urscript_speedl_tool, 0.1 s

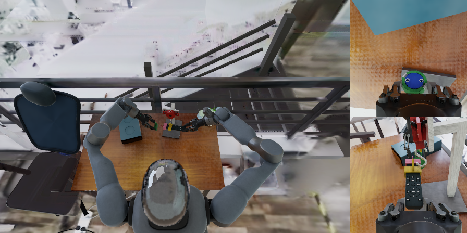R 44 1126 639, -78 62 4, 19 18 97, 37. L -159 1186 693, 65 75 -12, 7 9 99, 52. Camera 1268, -1 84 55, 100 1 0

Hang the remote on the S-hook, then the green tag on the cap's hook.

speedl(in_tool([0.000, 0.000, 0.000, 0.00, 0.00, 0.00]), a=5) # right
rq_move(255) # right
speedl(in_tool([-0.015, 0.009, 0.006, -0.01, -0.01, 0.08]), a=5) # left
rq_move(228) # left
